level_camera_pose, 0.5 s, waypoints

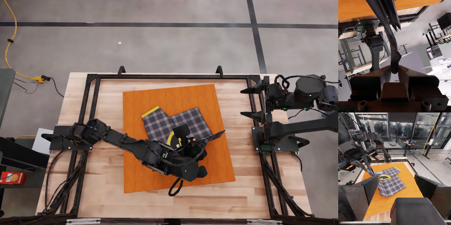R 261 650 330, -94 33 13, 13 0 99, 80. L 121 731 207, 73 44 52, -38 -37 85, 11. Camera 1024, 0 91 41, 100 0 0
R565662332406533513513500599080 L530683302573544552462463585011

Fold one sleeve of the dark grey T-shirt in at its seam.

L532690294575541552462462585000
